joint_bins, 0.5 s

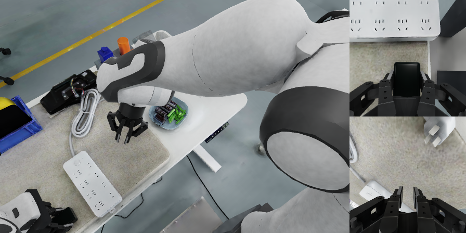R joints 6 12 6 -129 43 131 -25, 493 -52 107, -13 52 -84, -67 -67 -31, 19. L joints -9 -6 11 -156 -37 144 75, 384 213 79, 0 -37 -93, -100 -6 2, 41. Camera 143 0 781, 40 -30 -86, -59 -80 1

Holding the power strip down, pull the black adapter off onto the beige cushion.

115 132 121 136 113 116 75 57 126 128 130 128 128 128 128 4
